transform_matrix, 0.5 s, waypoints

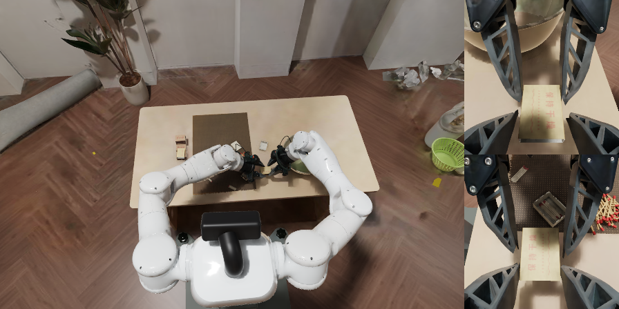R 459 -185 70, -3 51 -86, 100 6 0, 37. L 457 -153 69, 5 -74 -67, -100 -7 0, 47. Camera -118 -1 1262, 49 -1 -87, -3 -100 -1
right matrix: -0.049 0.998 -0.032 0.459 0.857 0.058 0.511 -0.185 0.512 -0.003 -0.859 0.070; gripper: 0.037
left matrix: 0.046 -0.998 0.050 0.457 -0.667 -0.068 -0.742 -0.153 0.744 0.001 -0.668 0.069; gripper: 0.047

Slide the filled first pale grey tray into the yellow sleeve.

right matrix: -0.049 0.998 -0.032 0.459 0.858 0.058 0.511 -0.185 0.512 -0.002 -0.859 0.070; gripper: 0.035
left matrix: 0.214 -0.946 0.242 0.446 -0.636 -0.323 -0.701 -0.102 0.742 -0.004 -0.671 0.067
